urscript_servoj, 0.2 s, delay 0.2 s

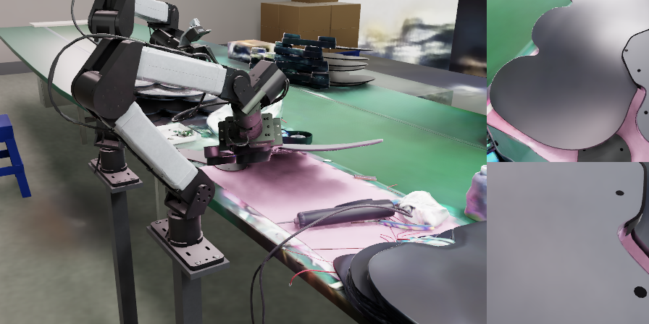R joints 7 52 35 -37 -31 -43, 224 -105 142, 44 57 -70, 84 -53 10, 88. L joints 36 95 82 -91 65 105, 299 250 250, 45 -80 -41, -87 -50 1, 98. Camera -371 -1055 526, 48 80 -35, 86 -52 0
servoj([0.1179, 0.9055, 0.6032, -0.6444, -0.5352, -0.7503]) # right
rq_move(25) # right
servoj([0.6310, 1.6645, 1.4246, -1.5877, 1.1332, 1.8366]) # left
rq_move(1) # left

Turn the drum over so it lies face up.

servoj([0.4436, 0.9872, 0.9324, -0.7393, -0.2622, -0.6354]) # right
rq_move(37) # right
